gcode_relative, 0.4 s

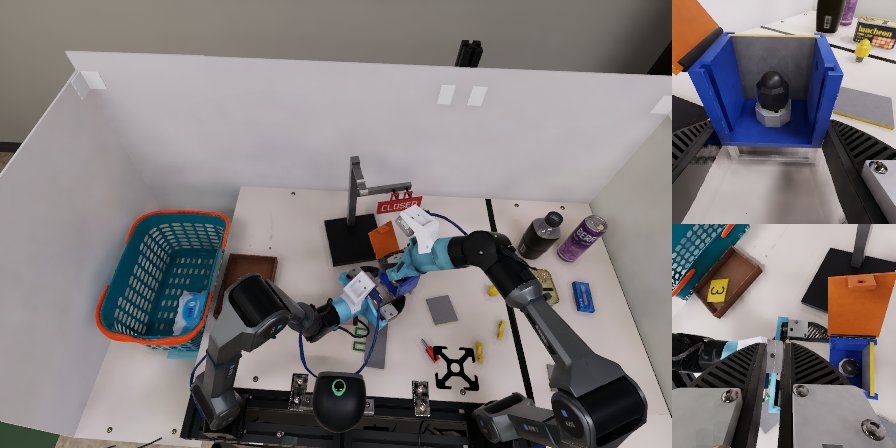R 273 -49 226, 28 61 -74, 67 -68 -31, 13. L 303 -73 44, 58 -75 -32, -79 -62 0, 80. Camera -142 44 952, 57 2 -82, 6 -100 1

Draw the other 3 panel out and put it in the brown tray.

T1 G91 G1 X15.7 Y-35.8 Z-31.0 A-6.7 B-2.7 C-2.8 S13.1
T2 G91 G1 X0.0 Y0.0 Z0.0 A0.0 B0.0 C0.0 S39.1
